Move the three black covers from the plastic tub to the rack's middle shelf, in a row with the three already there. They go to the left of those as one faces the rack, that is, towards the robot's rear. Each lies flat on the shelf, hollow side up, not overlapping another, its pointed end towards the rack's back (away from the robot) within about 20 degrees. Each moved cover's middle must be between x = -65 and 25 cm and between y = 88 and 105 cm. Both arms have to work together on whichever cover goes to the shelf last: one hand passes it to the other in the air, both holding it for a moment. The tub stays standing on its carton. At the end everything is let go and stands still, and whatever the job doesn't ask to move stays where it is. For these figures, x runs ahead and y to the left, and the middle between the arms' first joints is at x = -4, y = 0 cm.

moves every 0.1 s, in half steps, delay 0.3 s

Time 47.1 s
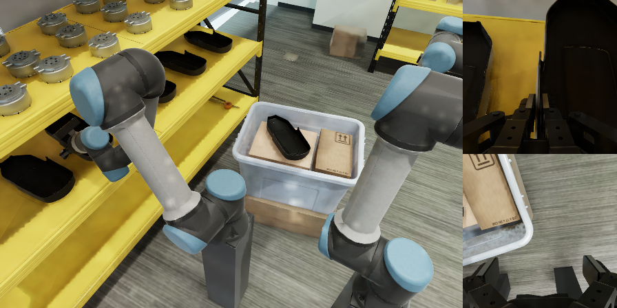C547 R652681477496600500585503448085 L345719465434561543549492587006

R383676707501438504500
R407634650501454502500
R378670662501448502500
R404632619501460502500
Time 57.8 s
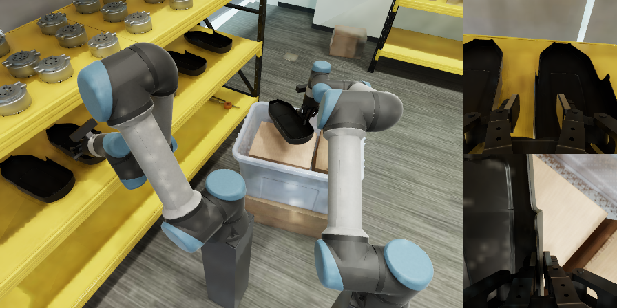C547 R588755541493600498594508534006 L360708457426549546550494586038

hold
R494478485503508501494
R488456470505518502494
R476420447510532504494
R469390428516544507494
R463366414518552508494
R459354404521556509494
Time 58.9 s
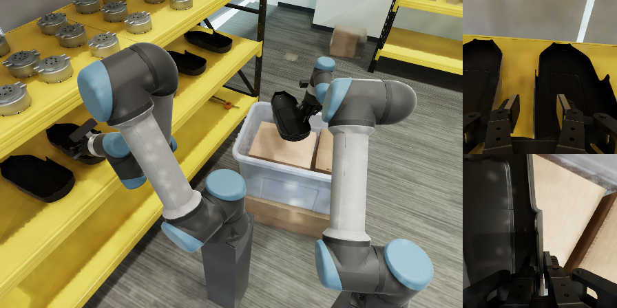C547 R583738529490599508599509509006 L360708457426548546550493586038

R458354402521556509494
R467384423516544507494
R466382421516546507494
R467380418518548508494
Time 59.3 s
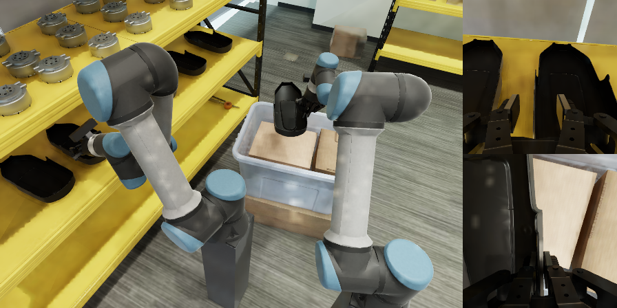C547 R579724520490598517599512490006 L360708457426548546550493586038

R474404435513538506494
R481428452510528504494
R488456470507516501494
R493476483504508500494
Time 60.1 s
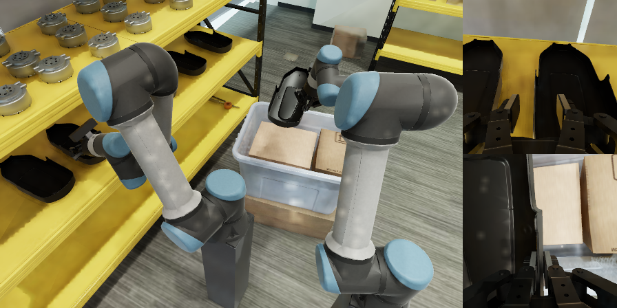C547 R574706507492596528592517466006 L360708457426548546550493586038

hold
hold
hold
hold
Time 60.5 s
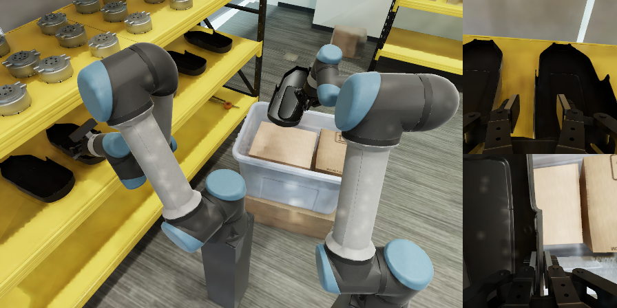C547 R574705507493596529592517466006 L360708457426548546550493586038

L505498507
L515496526500506500500
L533494556499512498500
L558490591499518498500
L588486626499526496500
L618480659499534496500
L653476686496542495500
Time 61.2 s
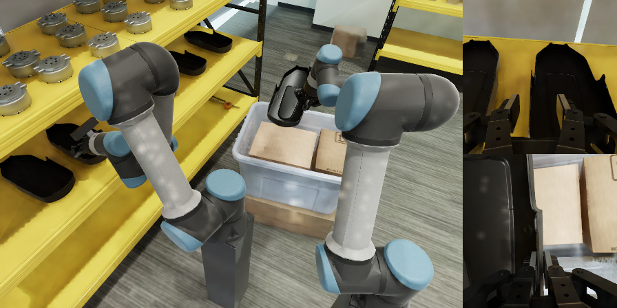C547 R574705507493596529592517466006 L362707460427549548552493585038

L688474702496548495500
L655480659497540497500
L681478664496544495500
L711476665494548496500
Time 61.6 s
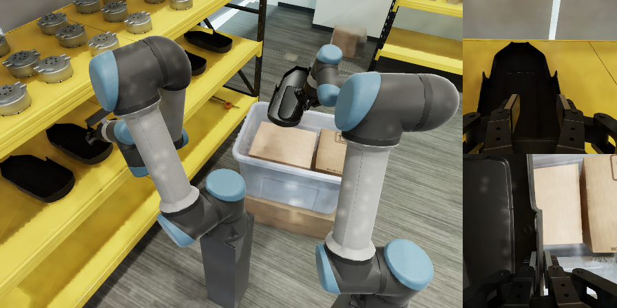C547 R574705507493596529592517466006 L376705480436550558564493577038

L674482630495538498500
L712478634495546498500
L746478633495552498500
L702482604495542498500
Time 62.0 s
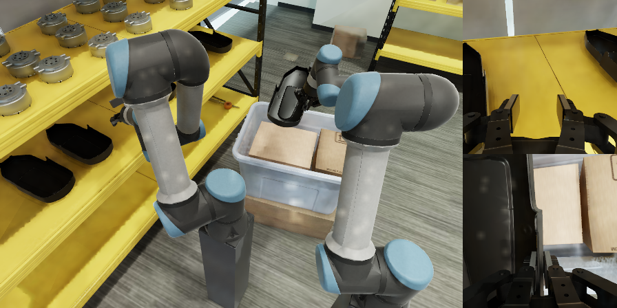C547 R574705507493596528592517466006 L399702500448552568577493564038

L740480602495548498500
L770480591493554499500
L722484568496544500500
L752482558494550500500
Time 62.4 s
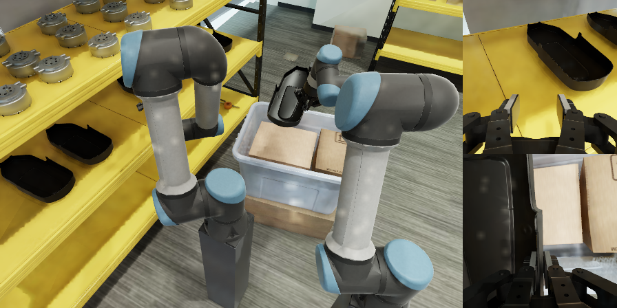C547 R574705507493596528592517466006 L424699515462554575587494548038

L774482542494554500500
L720486527494544500500
L745486513494548502500
L759486495494552502500
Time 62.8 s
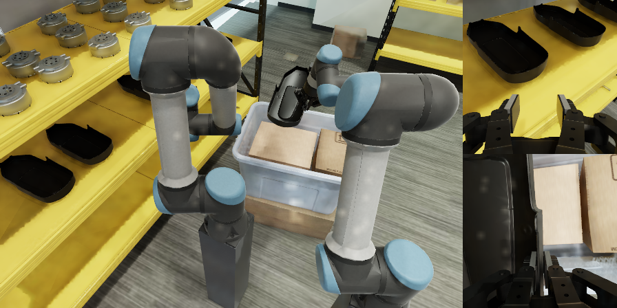C547 R574705507493596528592517466006 L453697524478556580595494530038

L708490491494542502500
L723490476494546502500
L726490461495548504500
L735490446495550504500
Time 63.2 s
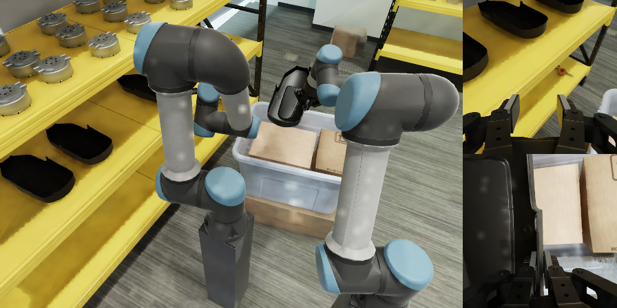C547 R574705507493596528592517466006 L483695525495557582599495510038

L734490433495552504500
L718492425497548503500
L694494424497544503500
L663496428497538503500
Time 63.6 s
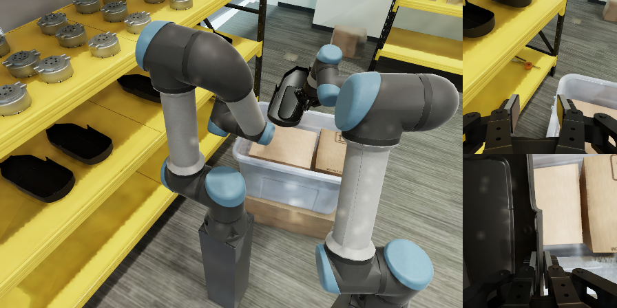C547 R574705507493596528592517466006 L510693521510559580599497490038

L628498437499532503500
L591498452499522503500
L556500469499514503500
L531500481498508501500
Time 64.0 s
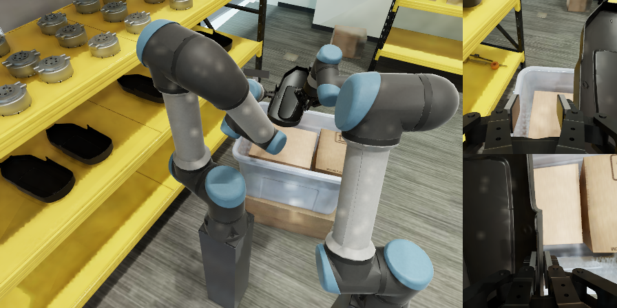C547 R574705507493596528592517466006 L532693512523560577596498473038

L517502489
L508502493
L505502496
L503502497
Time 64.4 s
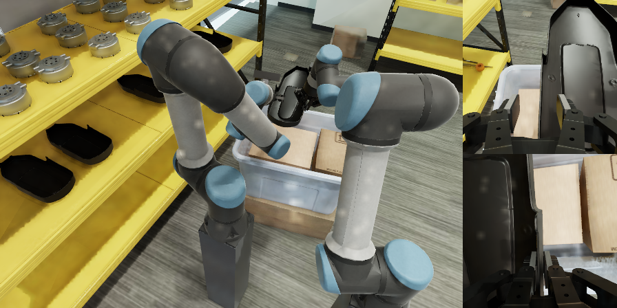C547 R574705507493596528592517466006 L539692509527560575595498467038

hold
hold
hold
hold
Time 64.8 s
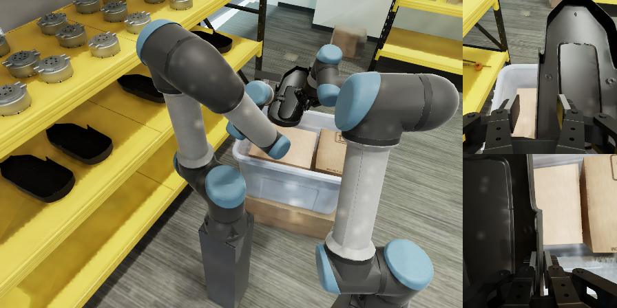C547 R574705507493596528592517466006 L539692508527561575594498467038

hold
L502506510
L506514519
L509522527503502501500
L511524532
L509520529
L509518529
L509518527
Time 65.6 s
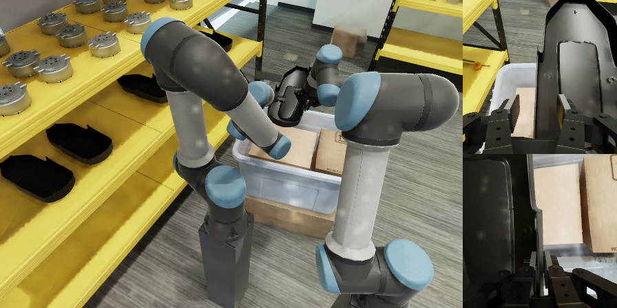C547 R574705507493596528592517466006 L540695510528561574594498466038

L509518529
L509518527
L509516527
L508516525
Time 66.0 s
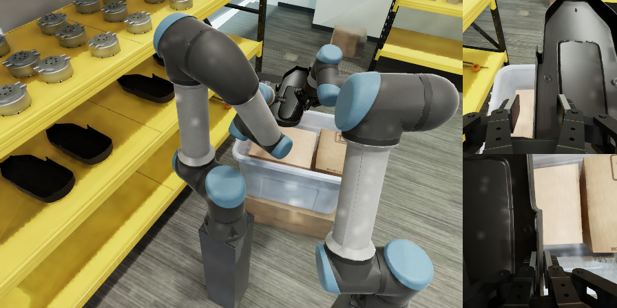C547 R574705507493596528592517466006 L541697513528561575594499466038

L506512521
L506512519
L506510519
L505510517
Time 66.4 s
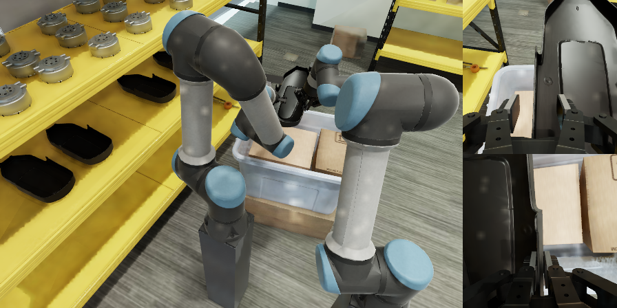C547 R574705507493596528592517466006 L542699516528561575594499466038

L505508517
L502508516
L502506516502500499500
L502506514
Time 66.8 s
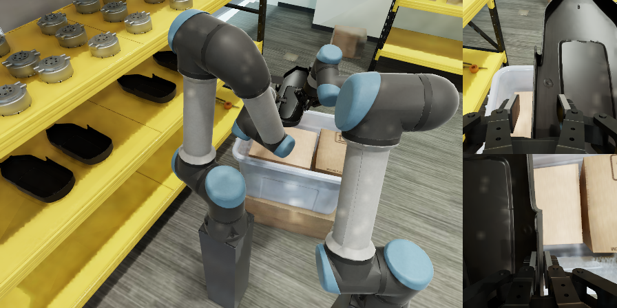C547 R574705507493596528592517466006 L543701517528561575594499466038

L503506514
L503506512
L503504512
L502504510
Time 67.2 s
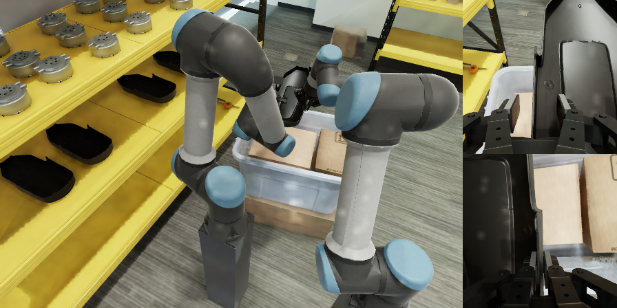C547 R574705507493596528592517466006 L544702519528560575594499466038

L502504510
L502504510
L502504510
L502504510
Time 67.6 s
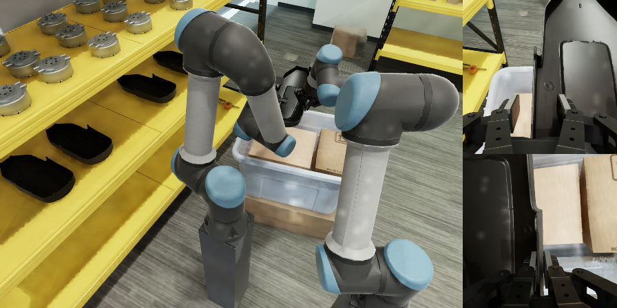C547 R574705507493596528592517466006 L544702519528560575594499466038

L500504511
L500504511
L500504511
L502502510
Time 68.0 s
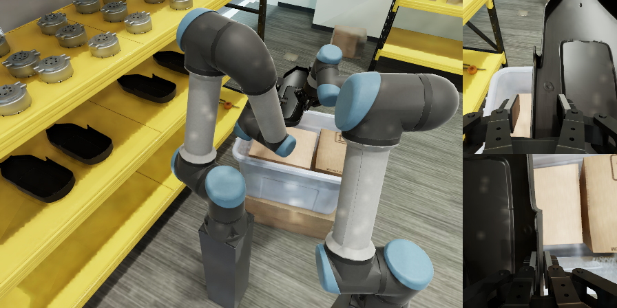C547 R574705507493596528592517466006 L544703520528560575594499466038

L501500508
L500500506
L500500506
L500500504
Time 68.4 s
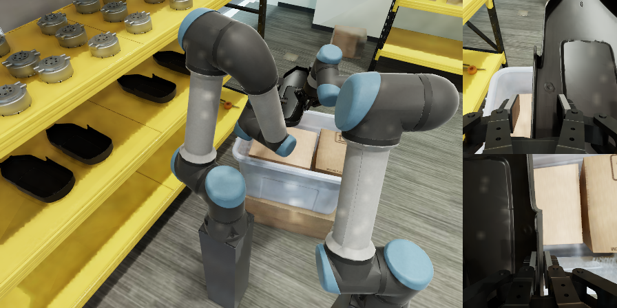C547 R574705507493596528592517466006 L544704521528560575594499466038

L500498504
hold
hold
hold
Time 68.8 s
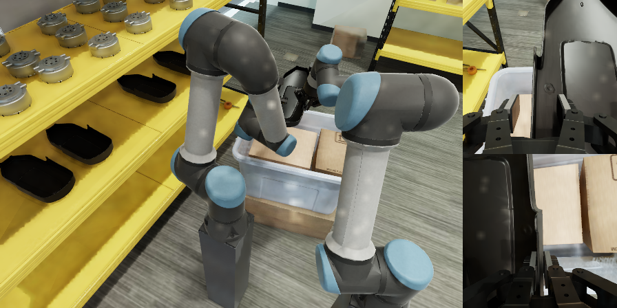C547 R574705507493596528592517466006 L544704521528560575594499466038

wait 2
L499502498500502500462
L499502498500502500462
L500502500500502500462
hold
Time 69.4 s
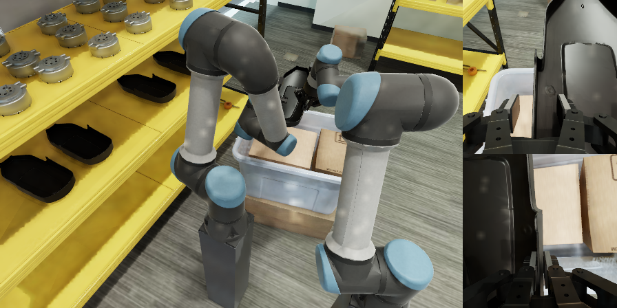C547 R574705507493596528592517466006 L544703522528560575594499466038

L499502498500500500478
L499502498500500500491
L499502498500500500494
L499502498500500500494
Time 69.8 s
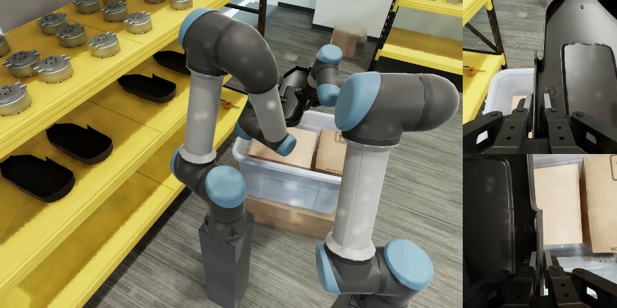C547 R574705507493596528592517466006 L544703522529559575594499465006

L499502498500500500494
hold
hold
hold
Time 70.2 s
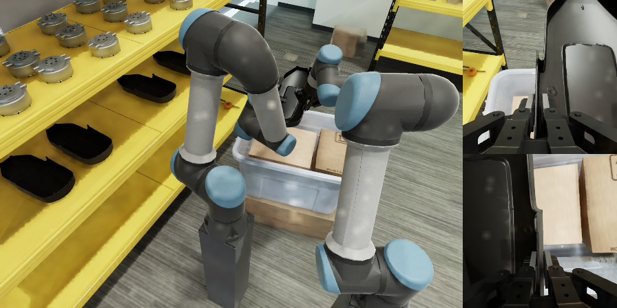C547 R574705507493596528592517466006 L544703522529559575594499465006

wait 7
R498500501500500500539
R498500501500500500539
R498500501500500500539
R500500500500500500539
